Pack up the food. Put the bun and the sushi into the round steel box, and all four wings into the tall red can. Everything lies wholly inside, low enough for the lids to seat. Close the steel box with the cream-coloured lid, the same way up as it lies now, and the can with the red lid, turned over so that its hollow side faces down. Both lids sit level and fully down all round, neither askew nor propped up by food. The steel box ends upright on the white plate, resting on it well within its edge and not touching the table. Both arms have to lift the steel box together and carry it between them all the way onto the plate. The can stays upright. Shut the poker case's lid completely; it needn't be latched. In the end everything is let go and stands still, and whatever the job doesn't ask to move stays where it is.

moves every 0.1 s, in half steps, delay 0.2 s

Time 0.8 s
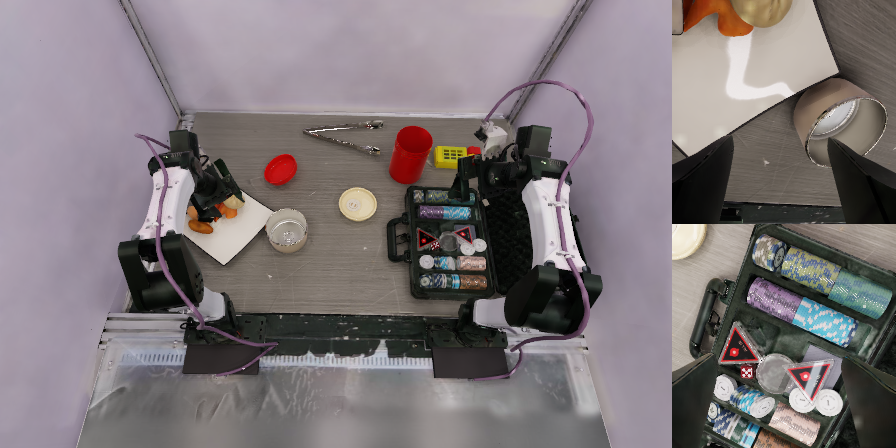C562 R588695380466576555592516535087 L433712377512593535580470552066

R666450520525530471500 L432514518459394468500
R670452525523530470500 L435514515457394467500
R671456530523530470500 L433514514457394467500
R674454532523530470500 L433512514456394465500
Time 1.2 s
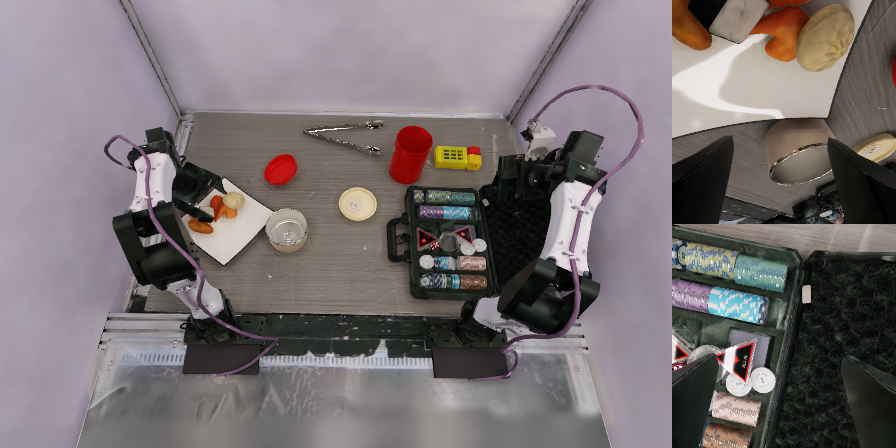C562 R613692379486575565599505516087 L422716381512597521539476589066

R649454531522526471500 L446508512461406469500
R623454531520520473500 L457504511466418472500
R576458528518510479500 L480496502477444478500
R545460525515502482500 L496488499486466486500
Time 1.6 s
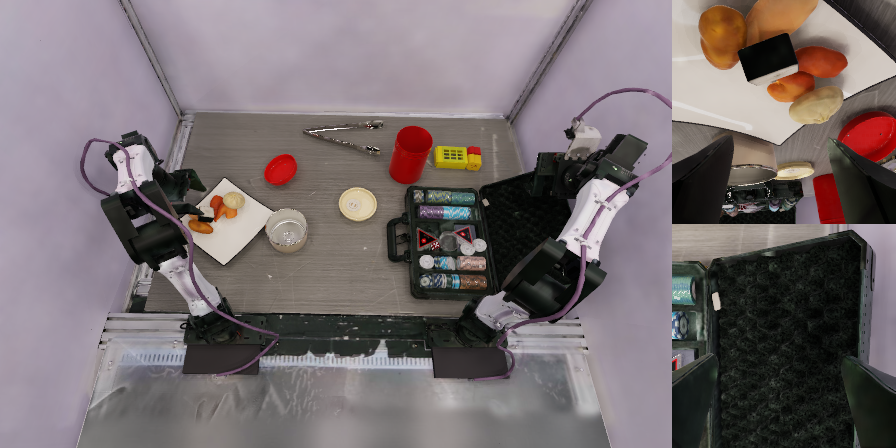C562 R637690380504572569600496498087 L410720384517598509490492599066

R526462522513500485500 L503486497492482491500
R521464518512498486500 L506484500495490493500
R520466517510498488500 L503484500498492493500
R518466515510498488500 L503484500498494493500
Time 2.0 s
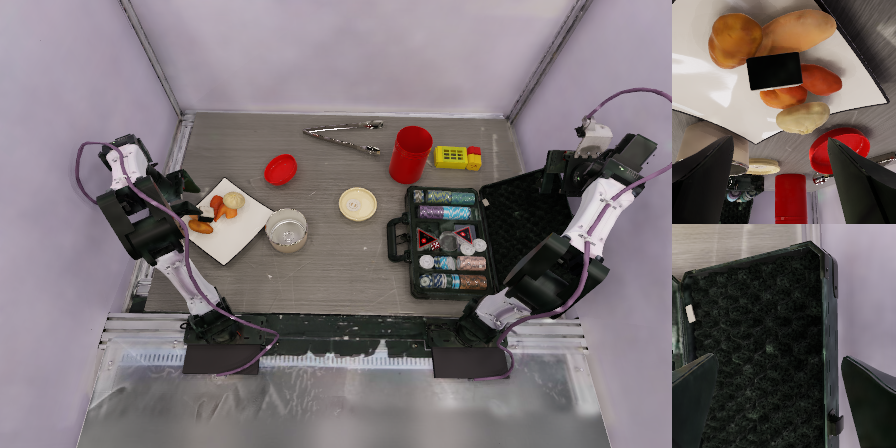C562 R642689382509570571600493495087 L408721385521598506473500596066

R517470514509500489500 L503488500498496496500
R511482509505500494500 L501494498
R505494504
hold
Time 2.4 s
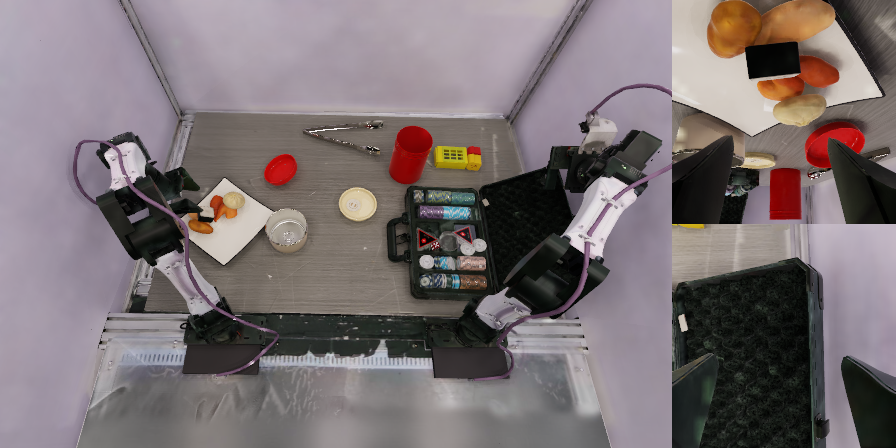C562 R644686384512567573599488495087 L408719385523597506471501596066

hold
hold
hold
hold
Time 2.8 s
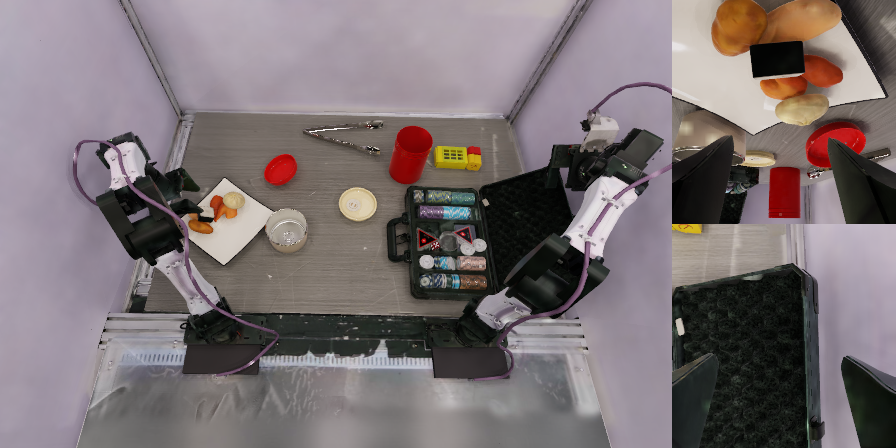C562 R645685384512566574599487495087 L409719385524597505471502596066

R504524498490500497500 L497520500495500503500
R510546498480502493500 L496538499489502504500
R515572497468504491500 L495556496484502507500
R517590496459504489500 L495566496482502509500
R515598494453502487500 L495560496488502511500
R516600490452504486500 L498552496491502511500
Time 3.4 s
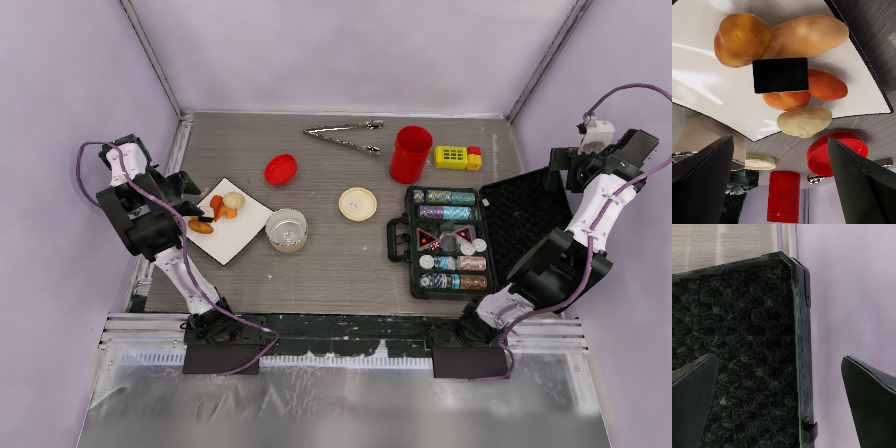C562 R647691384516572568599484494087 L408724384525597501470507595066

R514598486455504485500 L504550493494504508500
R513592482458504485500 L508552491495504506500
R507582482468502489500 L509552489496504505500
R501576483477502493500 L509552489496504505500
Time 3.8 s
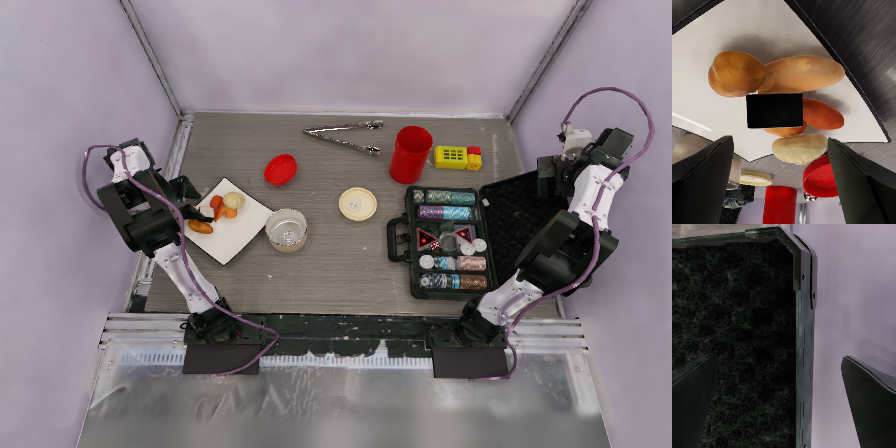C562 R651704385521583552597477497087 L407730385522598498469509595066

R494572485484500497500 L508540494496504505500
R492566491491500498500 L507528495496504505500
R490548494494498498500 L508520494496504505500
R490534497 L509516492495504503500
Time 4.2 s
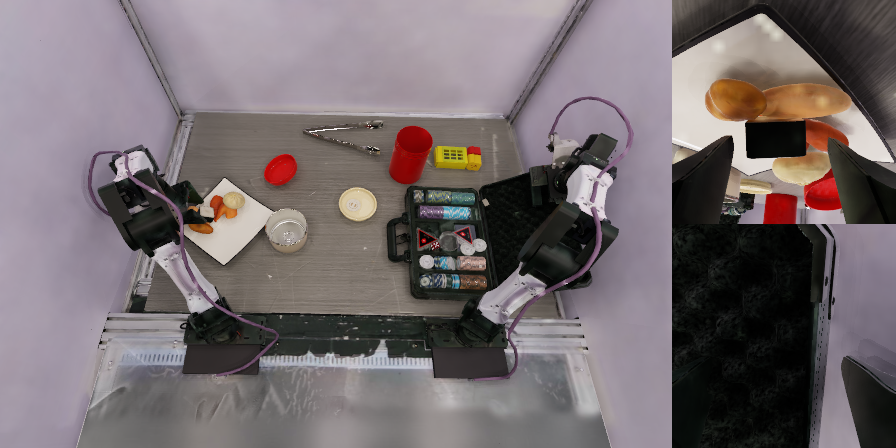C562 R652714383525587542596473498087 L407735384522598498469509595066

R492526494 L511516491495504503500
R495524490 L511516491495504503500
R496524489494502500500 L511514491496504502500
R496524489494502500500 L506510492
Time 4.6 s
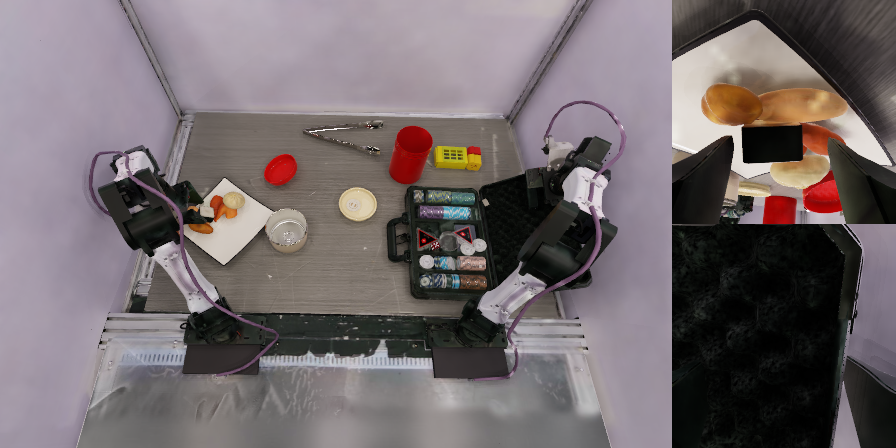C562 R651716384525587543596473500087 L407735384521598498469509595066

R496524489494502500500 L500504497
R496522486494502500500
R499522486493502499500
R500518484492502501500
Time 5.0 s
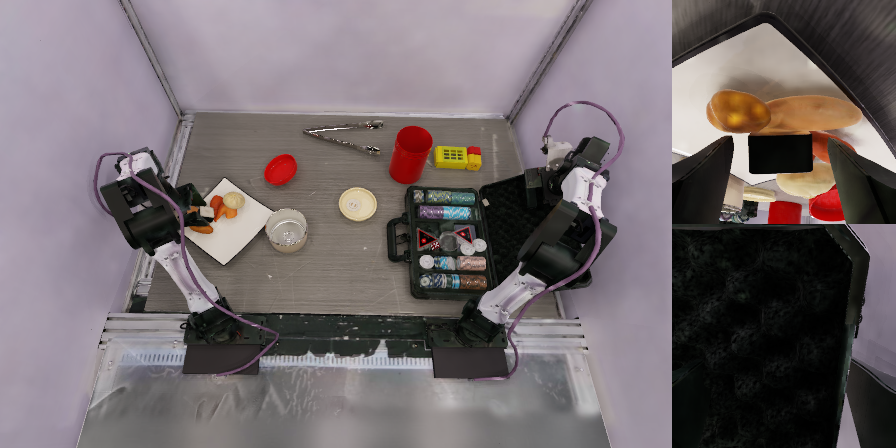C562 R651716385524586544596473500087 L408737383520598496470510595066

R501516483492504501500
R501516483492504501500
R501516483492504501500
R500516484492504501500
R501516483492504501500
R501518483492504501500
R501516483492504501500
R500518484492504501500
R501516483492504501500
R483500480492504519500 L500500500500500500460
R465482476493506539500 L500500500500500500460
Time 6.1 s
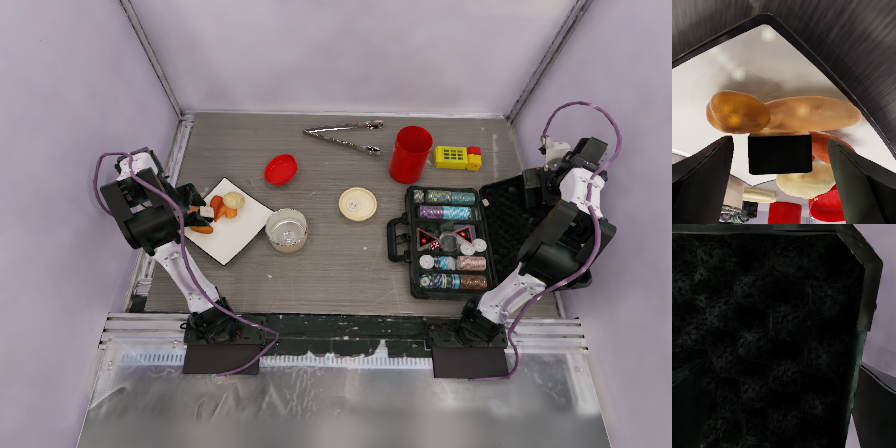C562 R650717385524586545596473501087 L408737383520598496470510595066

R458478475493506539500 L500500500500500500460
R453472481497504534500 L500500500500500500471
R445468490501502527500 L500500500500500500471
R443462496502500525500 L500500500500500500471
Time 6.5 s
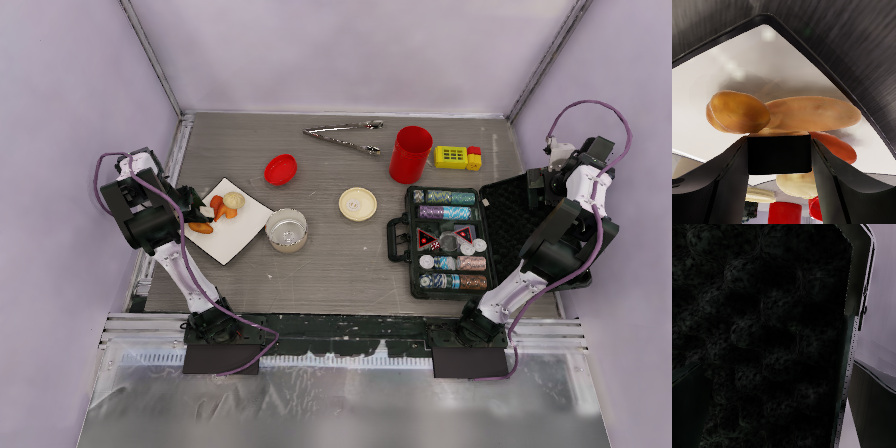C562 R650716382519589541598480499087 L408737383520598496470510595040

R448450503508500522500 L500476500
R450442507509500521500 L503452500
R444440508510498522500 L508426499502508501490
R440436507509496523500 L513404500507516504490
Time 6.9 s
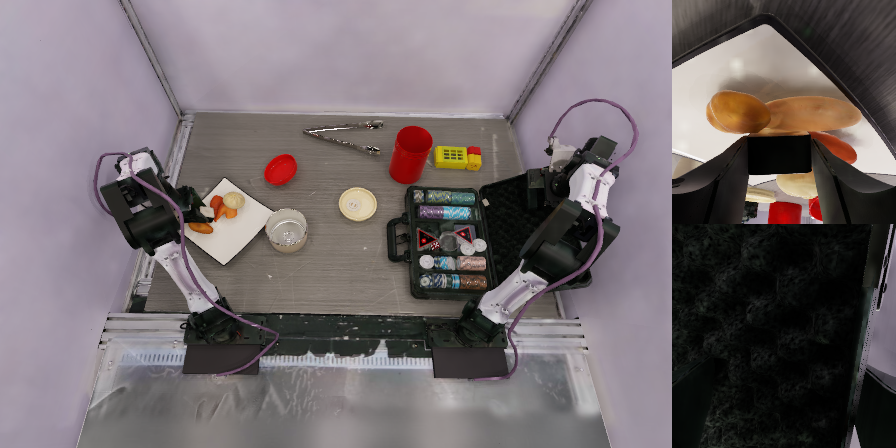C562 R647716381514591539599486497088 L408737383520598495470511595040

R432432506511496525500 L536400494516542509490
R427430506511496527500 L563402485522566514490
R421430507512496529500 L581414479528588516490
R414426506513494532500 L589430476531598519490
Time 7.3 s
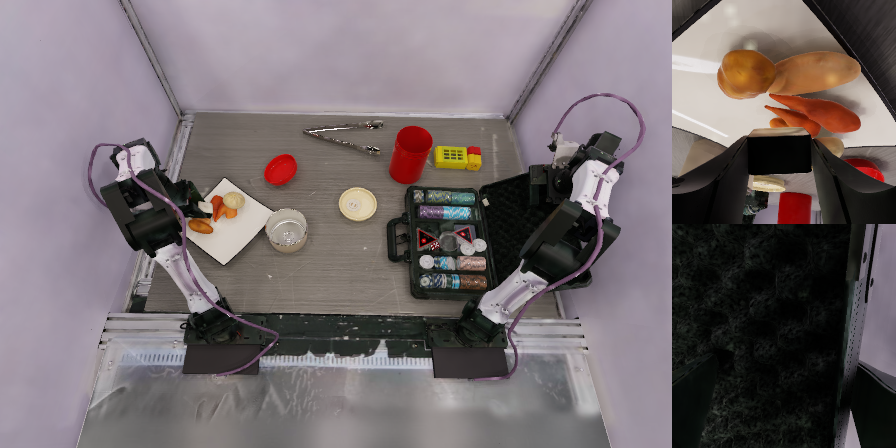C562 R647712381512591539599488496088 L410728383519598495478509597040

R407426505514494533500 L588452467529602519490
R401422505514494536500 L581464469530604520490
R394418505516494537500 L578468479534606521490
R385414505516492540500 L577470484537606521490
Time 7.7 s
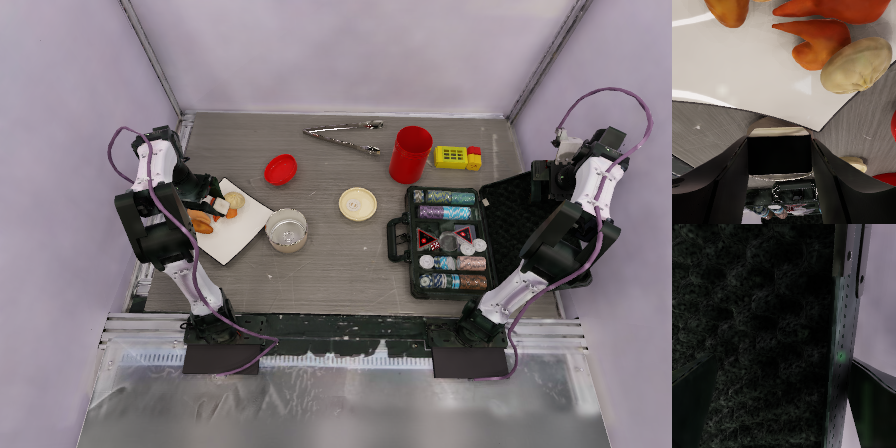C562 R646709381511591540599491494088 L425719379512599501524496597040

R378412505517492538500 L576474488540606521490
R370412505517490538500 L576478491540606521490
R363412504518490534500 L575482492540604521490
R357414505518490534500 L575484498541604519490
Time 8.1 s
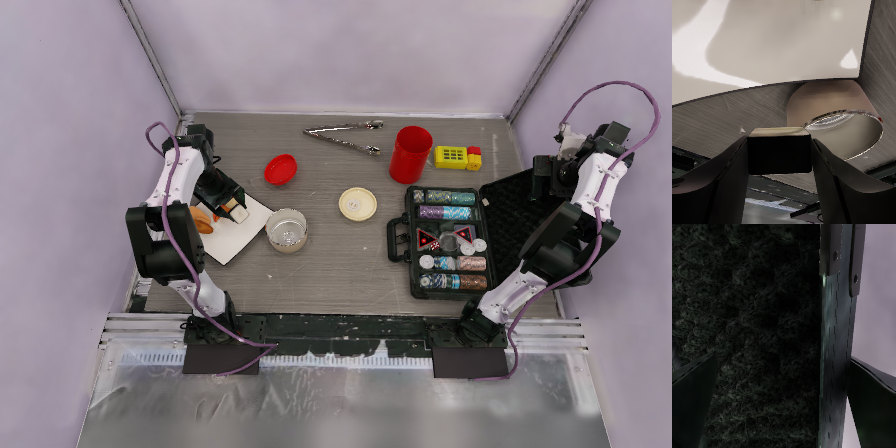C562 R643704382509591541600494493088 L440716373508599509570488571040

R350418504517490530500 L577488499541604519490
R347424502512490529500 L578490501543604518490
R344432496509490526500 L580496502545604517490
R343438493506492526500 L581500503544604516490
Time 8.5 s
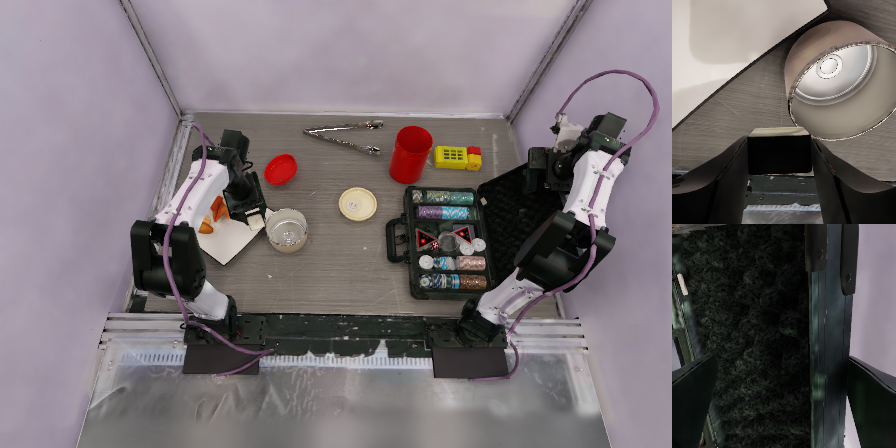C562 R636697383509588546600493493088 L453715369508598519596487524040

R342446489503494524500 L570500510542592512490
R339452487501494524500 L562498516539578509490
R333462484499494523500 L537492524532550506490
R327472485498494524500 L521486525527528502490
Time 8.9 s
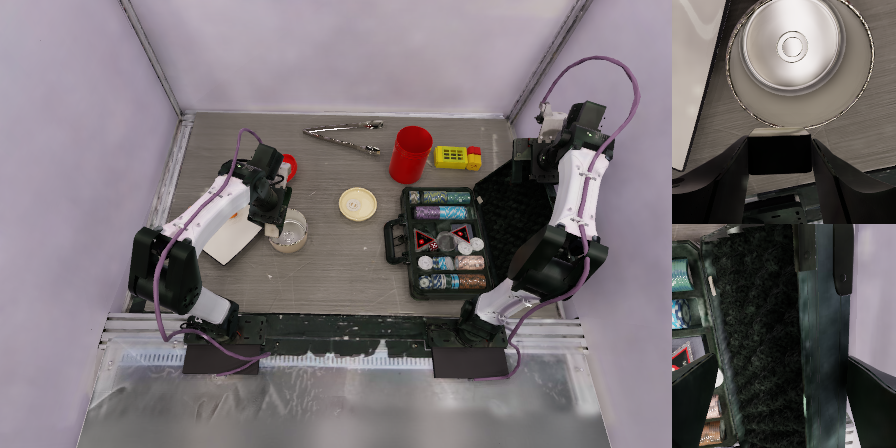C562 R625690385513586549599488495088 L465718365513596526596494474040

R324484485498494524500 L509482526523514498490
R323496486495496525500 L506482524518506497490
R323514486495496525500 L507484519515504497490
R326532486493498520500 L506484518514504496490
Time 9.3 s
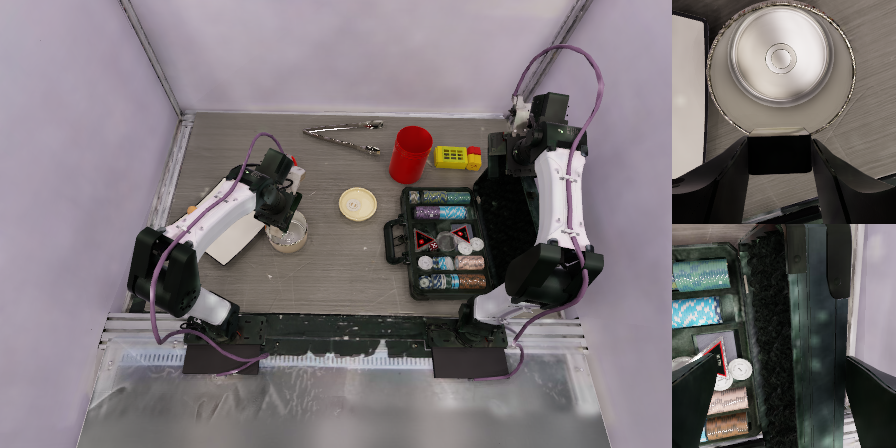C562 R609684385519584550598481496088 L467719365515594529591498459040

R331552486492498522500 L507484516512502495490
R347564486491502516500 L505488510508502496490
R368572488493508515500 L503496505
R383580490493510515500
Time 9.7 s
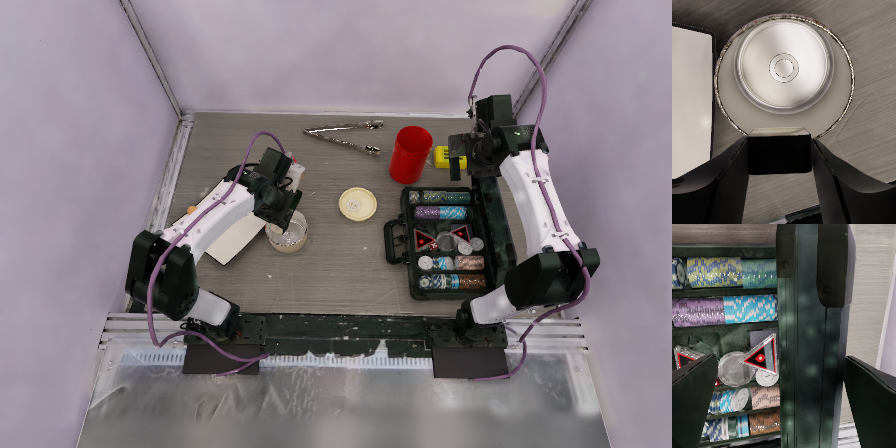C562 R587686385517584552598479502088 L468717367517592534590499457040

R397586492494512513500 L501504498
R406586494496510515500 L500504497
R419584494497510513500 L500504497
R429582495497510513500 L500504497
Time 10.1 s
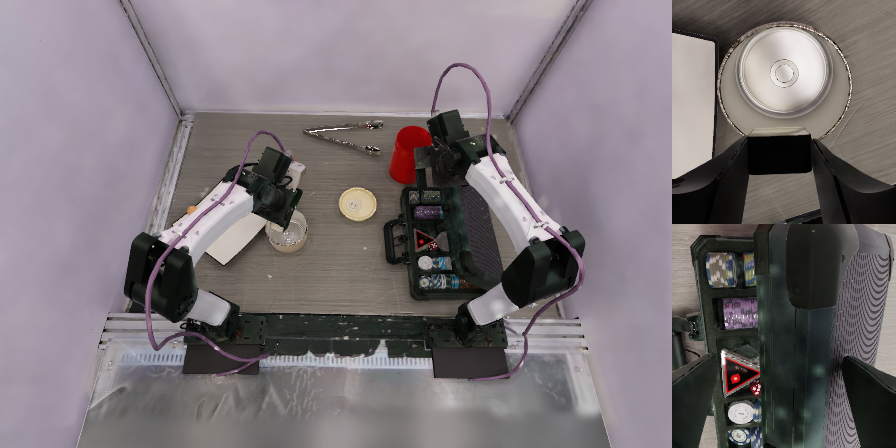C562 R571698385516585550598480503088 L468716368517592536590500457040

R443576496498510512500 L500504497
R453572497499510510500 L500504497
R464562499502508507500 L500504497
R470554498502508507500 L500504497
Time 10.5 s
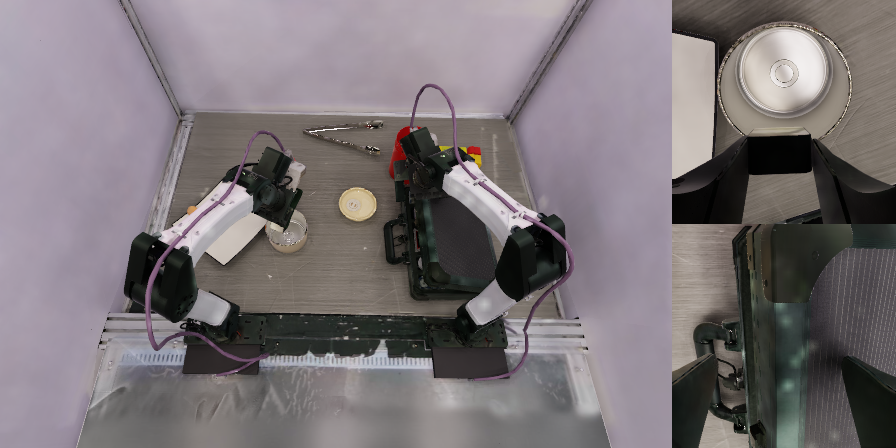C562 R561711384514586548598483502088 L468716368518592536590500457040

R476540501503506505500 L500504497
R480530502503506505500 L500504497
R484526500502506504500
R484524500502504504500
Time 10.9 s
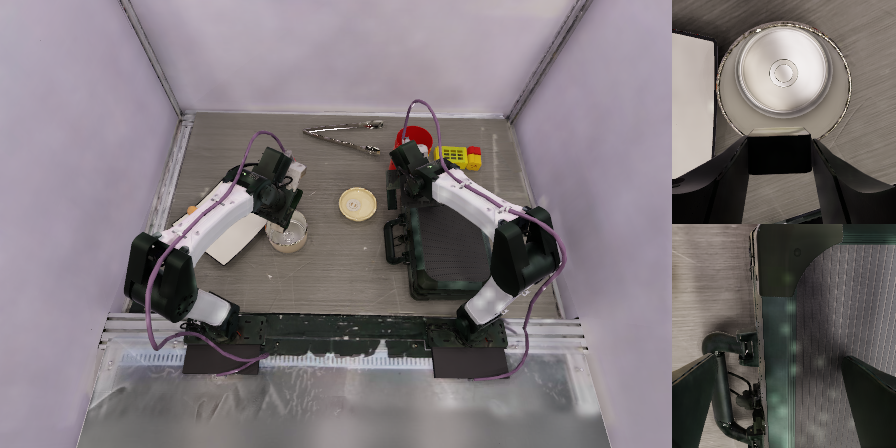C562 R558720384514587548599484501088 L468716368518592536590500457040

R487516497
R488510495
R489510491496504505500
R491512489496504505500
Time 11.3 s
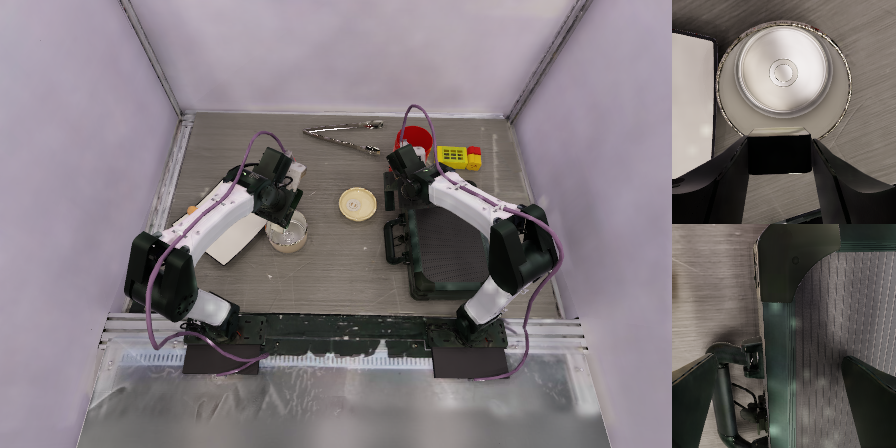C562 R557722385515585550599483500088 L468717368517592535590500457040

R490512487493502505500
R490512487493502505500
R490512487493502505500
R490510487493502505500
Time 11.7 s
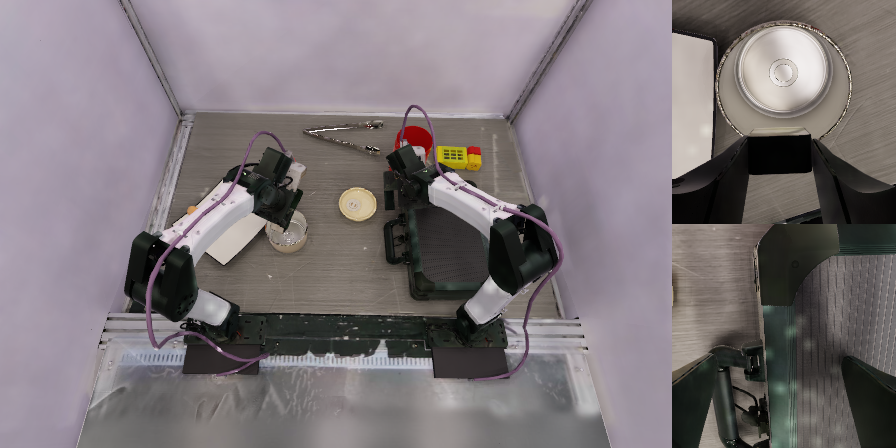C562 R557722386515585551599483499088 L468717368517592535590500457040

R492510488495500503500
R493510486493500502500
R493510486493498502500
R495510488493498502500
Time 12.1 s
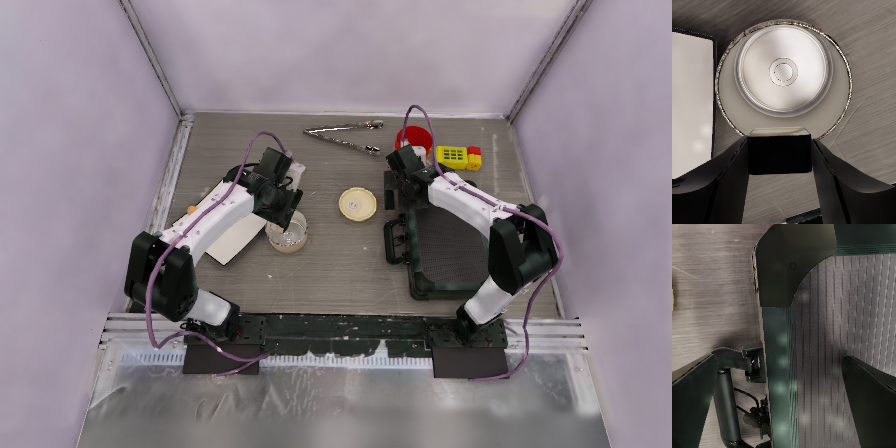C562 R557722386516584551599484497088 L468717368517592535590500457040

R495510488493498502500
R495510488492498504500
R495510488493498502500
R495510488493498502500
R495510488493498502500
R495510488492498504500
R495490488493498502500 L510508519512500495490
R495468488493498502500 L522518539523500488490
R494444485493498502500 L533528560535500483490
R497418485 L544524581546500476490
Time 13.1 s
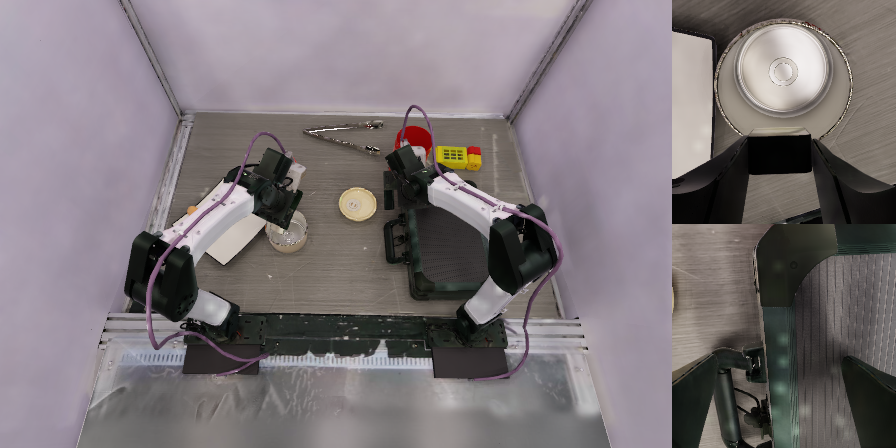C562 R557722386516585551599484497088 L468718367517592535590500457040

R505386488 L542526580542500478490
R511362491507500498500 L537528571537500481490
R516364490508500496500 L529534556529498485490
R522374487510500495500 L522538542522498490490
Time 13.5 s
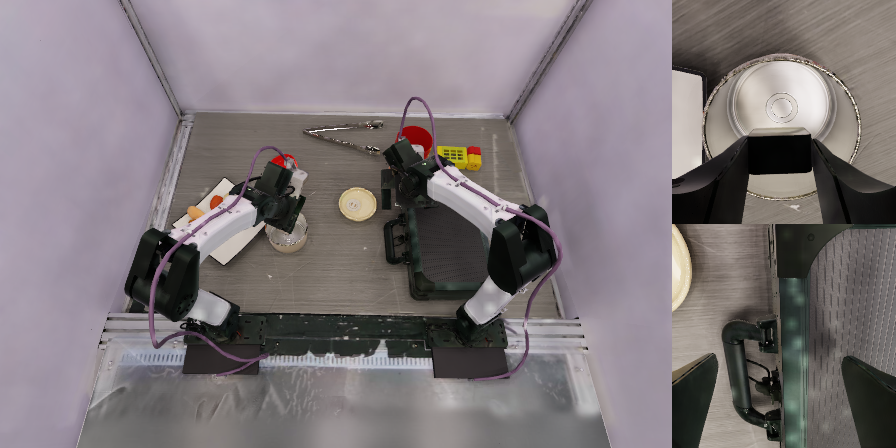C562 R553716382512589545599487499088 L471727372522587545590499456040

R526404488510500495500 L517528535519498490490
R525426492512500495500 L517518535518500491490
R523438498514500496500 L516510534518500491490
R520440504515500497500 L515510531515500492490
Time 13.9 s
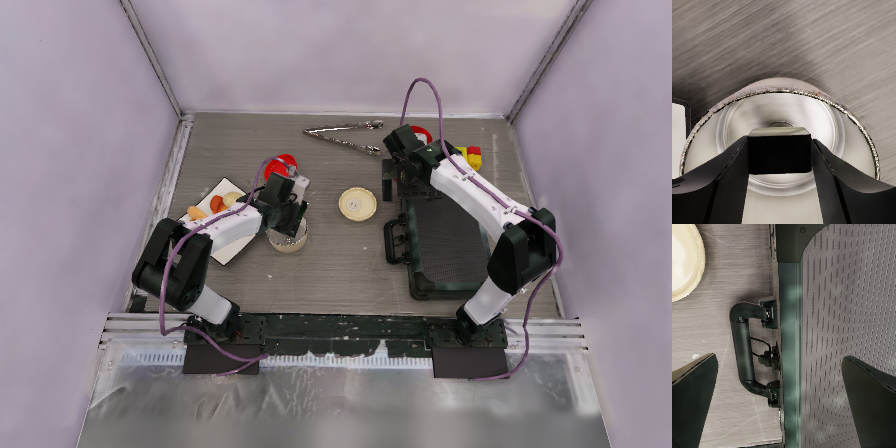C562 R553707380512590543599487499088 L472736374524584548590499457040

R519440508518500497500 L511502527514500493490
R518440513520498498500 L510498522510500495490
R517442514520498498500 L506498515505500497490
R515458513514500496500 L504498511
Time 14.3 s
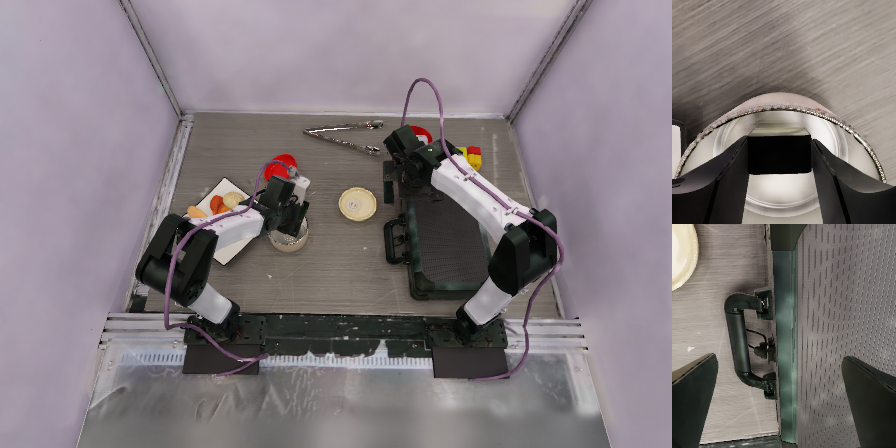C562 R554705379513590542599486499088 L473738377526581552590499457040

R514480512508500494500 L502498510
R510502506501500493500 L502500510
R507512501497498495500 L502500510
R504514501 L502500507
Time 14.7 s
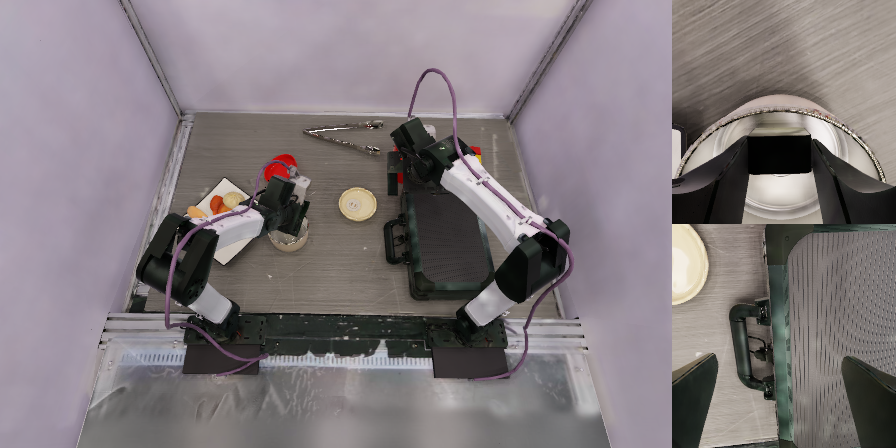C562 R555697381512586550599487498088 L474738377526581553590499457040

R501514498
R498514499
R498514499
R498512499
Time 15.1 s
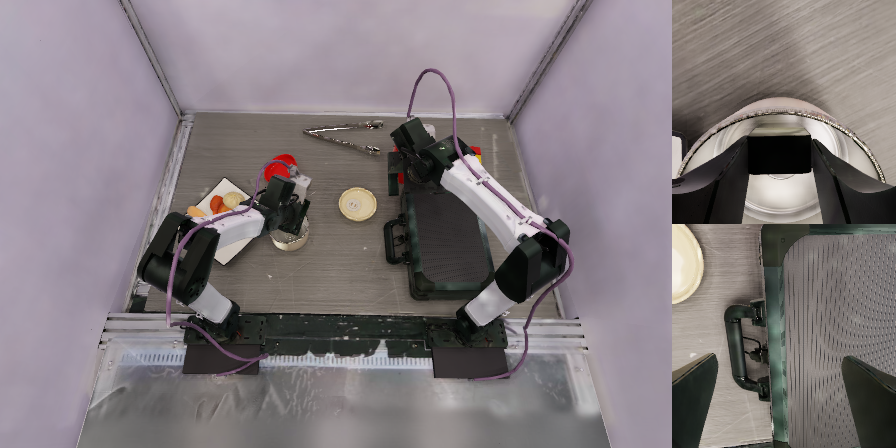C562 R555697381513586550599486499088 L474738378527580554590499457040

R498512499
R498512499
R500508500
hold
hold
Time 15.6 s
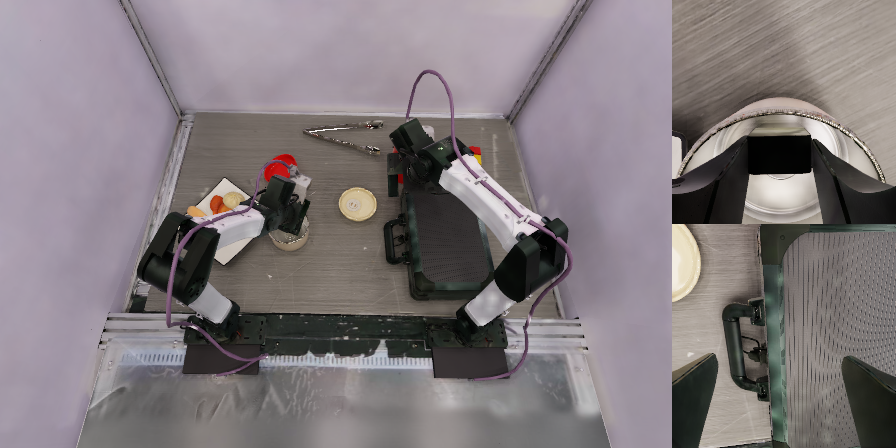C562 R555699380514586549599485499088 L474738378527580554590499457040

hold
R496498502
R496498502
R496498502
R497498500
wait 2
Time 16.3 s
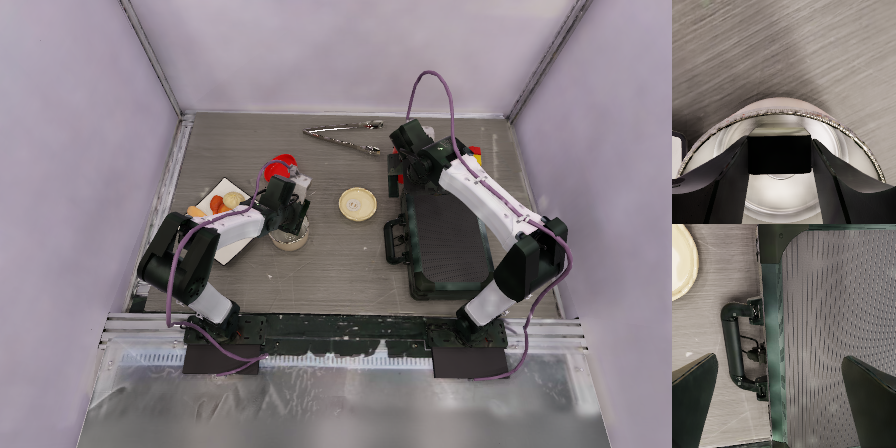C562 R556699380514587548599485499088 L474738378527580554590499457040

L498498499500500500514
L498500499500500500506
L498500499500500500505
hold
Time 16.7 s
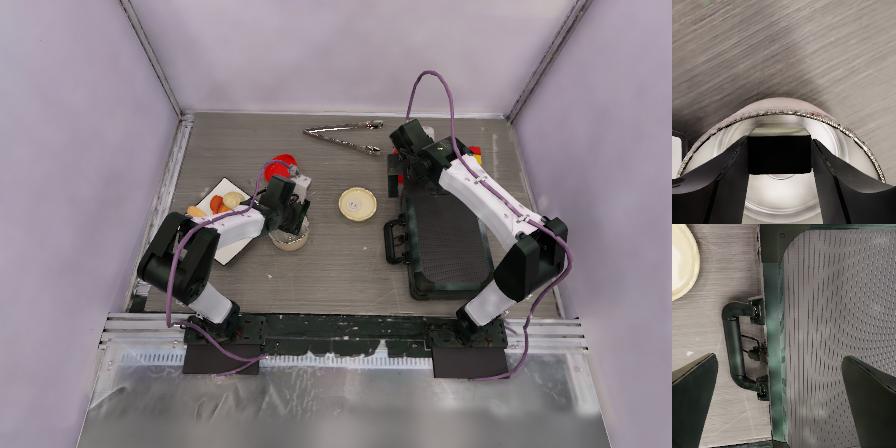C562 R555699380513587548599485499088 L474739378527580554590499457044

hold
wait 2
L500472500
L500448500
L500416503
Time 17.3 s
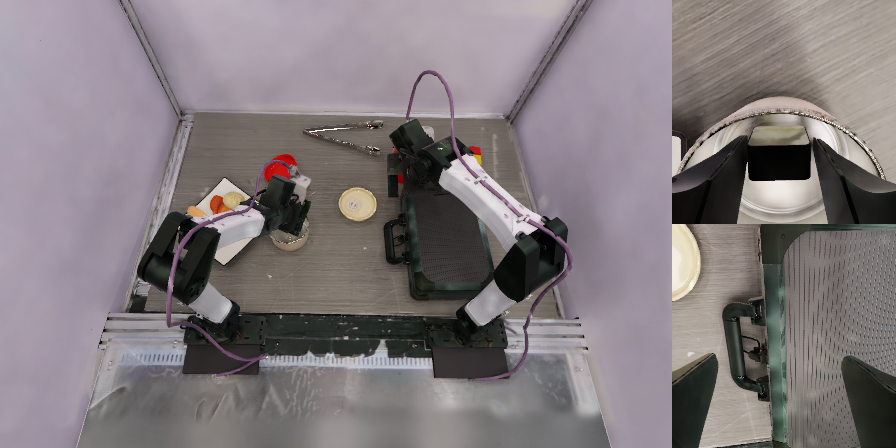C562 R555699380513587548599485499088 L474739378527580553590499457045

L505384512507500498500
L483382535506494500500
L456402546500490503500
L410438560491484508500
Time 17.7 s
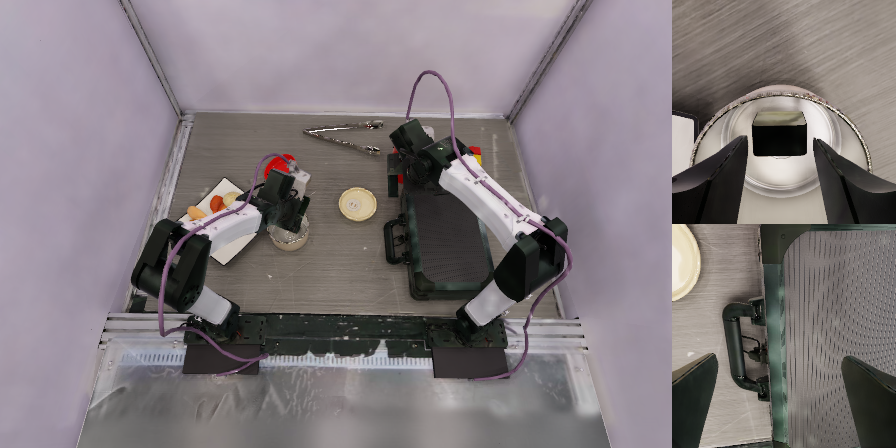C562 R555699380513587548599485499088 L474730378526581553590499457045

L378464567483480511500
L363484563478482510500
L363488554477484509500
L364484543479488503500
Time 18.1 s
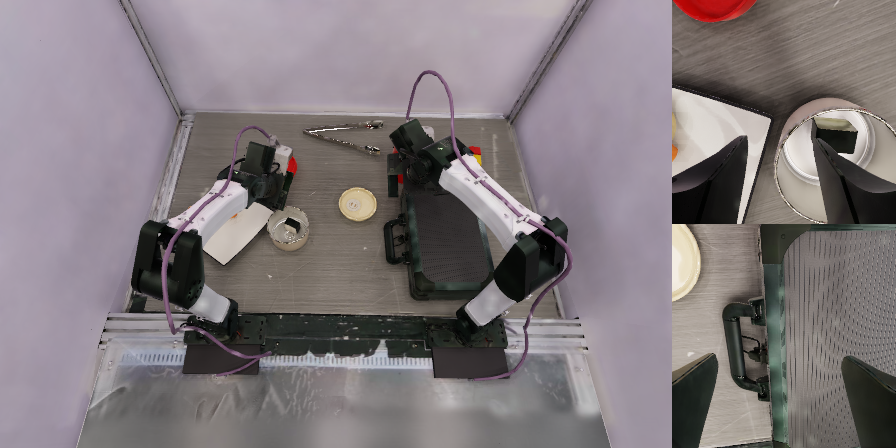C562 R555699380513587548599485499088 L460721388517583553595501468045

L367480537482488500500
L390482525486492498535
L415486514488496498535
L459486505493504496525
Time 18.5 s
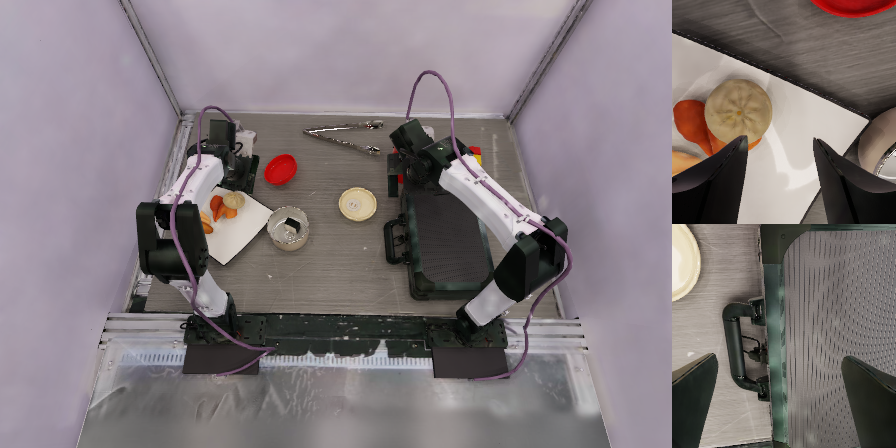C562 R555699380513587548599485499088 L437720396507589545598502481050

L486486504497506497500
L500484506500506497500
L504484508503506497500
L502482510503504497500
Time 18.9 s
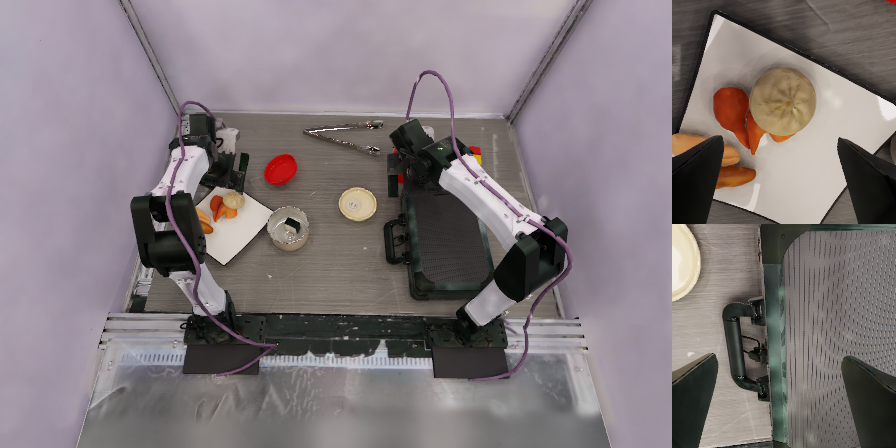C562 R555699380513587548599485499088 L429720396506591540599501483080

L502482513505504497500
L501486511
L500492506
L497496503
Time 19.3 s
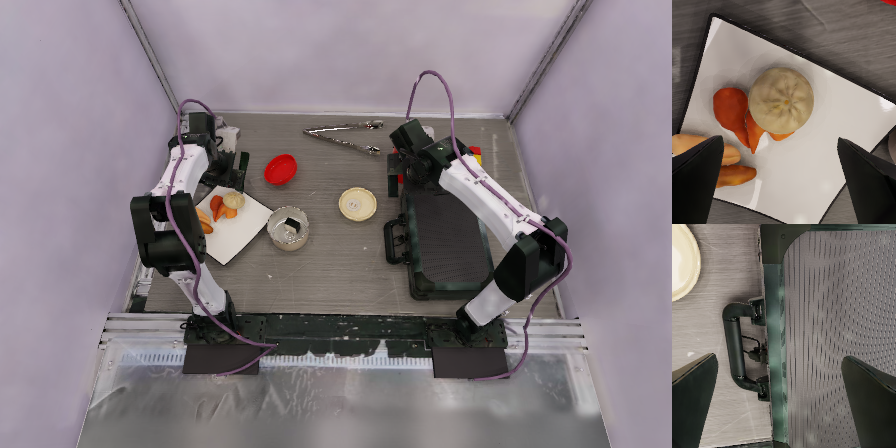C562 R555699380513587548599485499088 L429719397508591541598500481080

L497496503
L497498503
hold
hold
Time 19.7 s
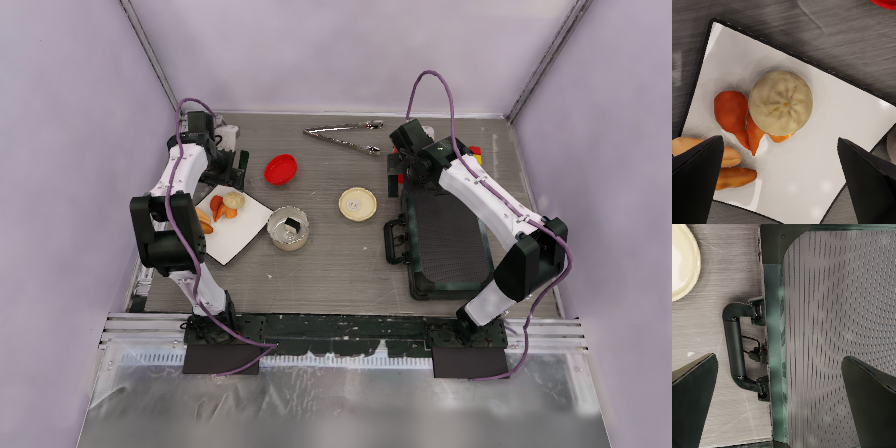C562 R555699380513587548599485499088 L429718397509591541598499481080

L500510500500516500500
L502522501500532500500
L503536500500550500500
L506546500499560502500
L507552498500568500500
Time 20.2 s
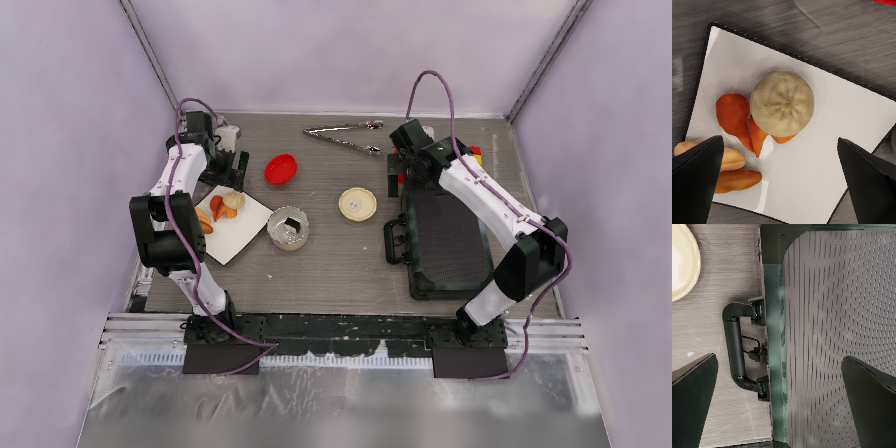C562 R555699381513587548599485499088 L429719397512590541597499474080

L510554498500572500500
L508556496501558498500
L510556495501546498500
L509554492500528497500
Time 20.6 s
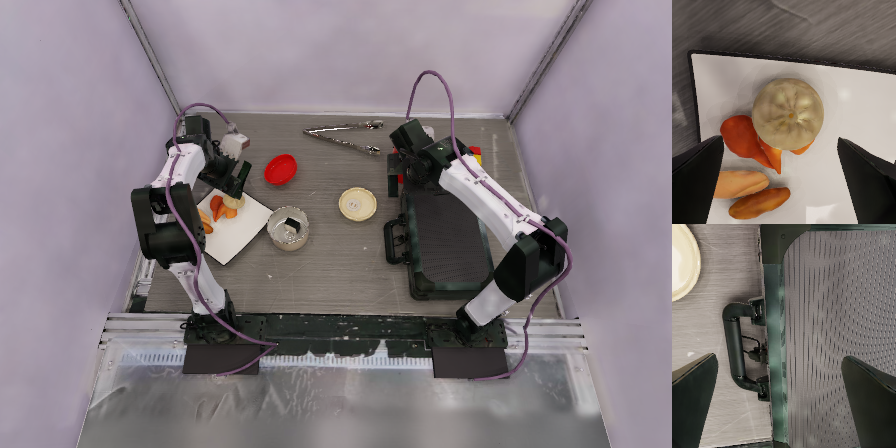C562 R555699381513587548599485499088 L428725398522591535585500447080

L509556489498518499500
L508560488497510497500
L508560488497506497500
L508546488
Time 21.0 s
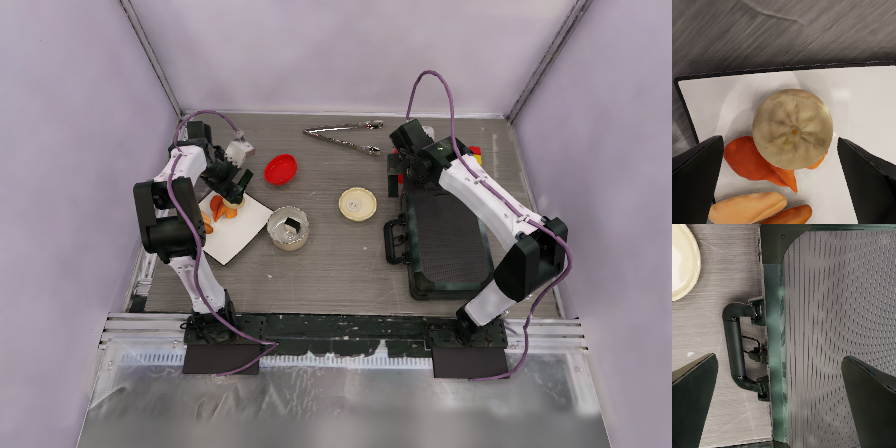C562 R555699381513587548599485499088 L428731398527590533577501436080

L506532490
L506522490
L508518488
L507520485
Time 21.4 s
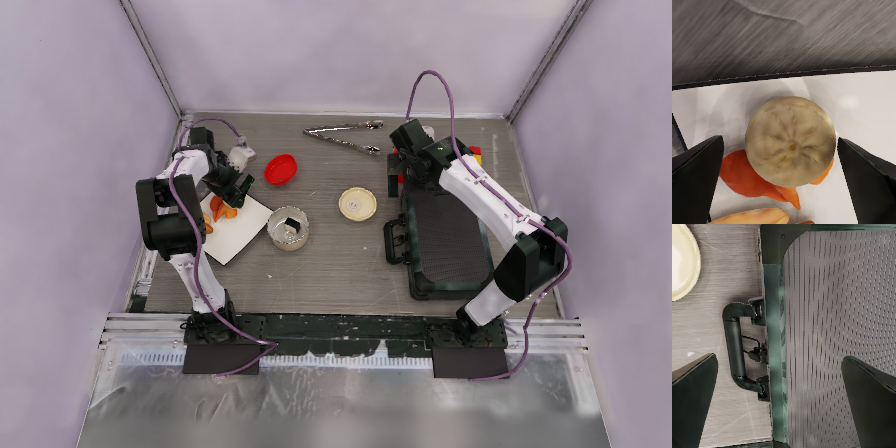C562 R555699380513587548599485499088 L428735399527590533576501435080

L507520482495500496500
L506518484494500498500
L503512490
L503504497
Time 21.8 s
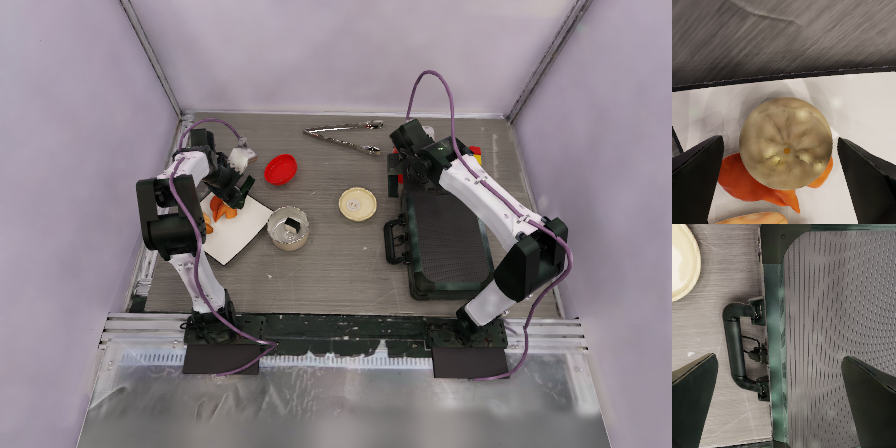C562 R555699380513587548599485499088 L429737398528590532575500434080

hold
hold
hold
L501500498500500500468
L501500498500500500468
